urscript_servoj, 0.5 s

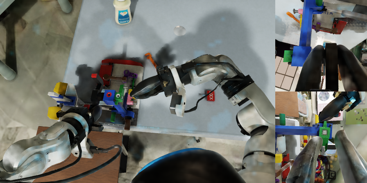R joints -59 -50 33 27 -9 -72 30, 284 -22 177, 4 98 -21, 12 20 97, 26. L joints -112 88 -98 -30 49 -26 -21, 287 86 152, 53 -44 -73, 42 88 -22, 12. Camera 111 33 661, 33 -11 -94, -32 -95 0
servoj([-1.0364, -0.8789, 0.5751, 0.4688, -0.1616, -1.2545, 0.5172]) # right
rq_move(169) # right
servoj([-1.9551, 1.5284, -1.7105, -0.5293, 0.8589, -0.4486, -0.3752]) # left
rq_move(216) # left

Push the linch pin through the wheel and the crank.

servoj([-1.0364, -0.8876, 0.5793, 0.4703, -0.1479, -1.2546, 0.5224]) # right
rq_move(173) # right
rq_move(255) # left
